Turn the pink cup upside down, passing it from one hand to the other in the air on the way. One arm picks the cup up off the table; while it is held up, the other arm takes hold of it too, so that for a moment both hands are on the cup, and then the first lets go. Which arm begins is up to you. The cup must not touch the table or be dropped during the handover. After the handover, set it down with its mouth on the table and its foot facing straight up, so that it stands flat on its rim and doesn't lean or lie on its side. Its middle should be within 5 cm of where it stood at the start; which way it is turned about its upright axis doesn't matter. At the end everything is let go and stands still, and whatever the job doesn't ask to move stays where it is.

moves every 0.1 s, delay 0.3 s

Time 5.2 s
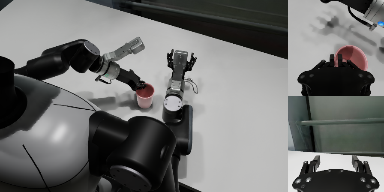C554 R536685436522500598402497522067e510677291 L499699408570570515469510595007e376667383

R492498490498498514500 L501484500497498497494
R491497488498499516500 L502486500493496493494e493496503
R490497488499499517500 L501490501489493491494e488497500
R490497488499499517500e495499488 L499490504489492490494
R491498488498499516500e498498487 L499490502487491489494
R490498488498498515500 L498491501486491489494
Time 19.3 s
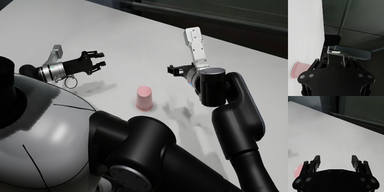C554 R530669404486559580401499483067e558639274 L462682426593503537504598482030e351669338

hold
hold
hold
hold
hold
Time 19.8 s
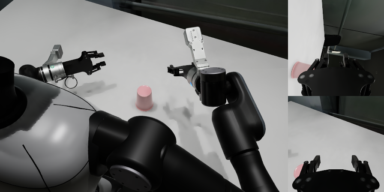C554 R530669404486559580401499483067e558639274 L462682426593503537504598482030e351669338

hold
hold
hold
hold
hold
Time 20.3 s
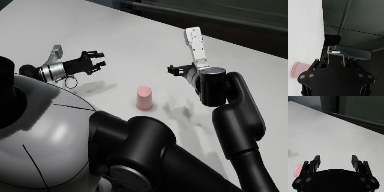C554 R530669404486559580401499483067e558639274 L462682426593503537504598482030e351669338

done
